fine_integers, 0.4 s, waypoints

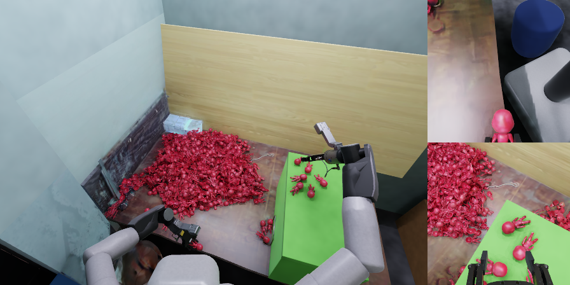R 584 -518 464, 60 12 -79, 18 -98 0, 56. L 383 43 18, -25 -51 -82, -90 44 0, 36. Camera -57 -41 1235, 70 -3 -71, -5 -100 0
58413,-51756,46386,-28999,-2635,-9968,5589,38278,4336,1759,13703,-21976,4295,3622

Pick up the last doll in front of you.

58413,-51759,46386,-29004,-2634,-9988,5582,43990,-4125,12907,18698,-18703,5892,0
